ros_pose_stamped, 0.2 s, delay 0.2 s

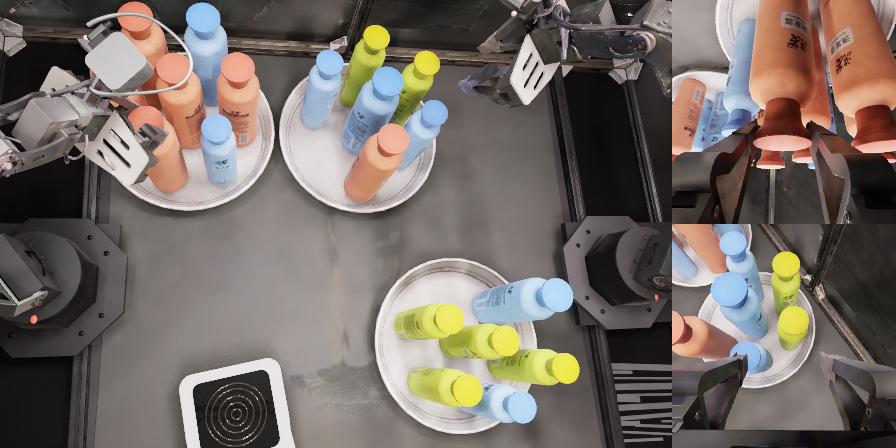R 254 -122 258, 31 46 -83, 83 -56 0, 65. L 179 310 211, 45 -47 -76, 72 69 0, 38. Camera -109 192 846, 23 -18 -96, -5 -98 17
right_pose: {position: {x: 0.2538, y: -0.1223, z: 0.2579}, orientation: {x: -0.845, y: -0.448, z: -0.257, w: 0.137}}
right_gripper: {position: 0.0654}
left_pose: {position: {x: 0.1791, y: 0.3102, z: 0.2114}, orientation: {x: 0.366, y: 0.863, z: -0.136, w: 0.320}}
left_gripper: {position: 0.0377}

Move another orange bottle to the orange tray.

right_pose: {position: {x: 0.2538, y: -0.1224, z: 0.2578}, orientation: {x: -0.846, y: -0.447, z: -0.256, w: 0.137}}
right_gripper: {position: 0.0655}
left_pose: {position: {x: 0.1799, y: 0.3100, z: 0.2099}, orientation: {x: 0.367, y: 0.865, z: -0.134, w: 0.316}}
left_gripper: {position: 0.0656}
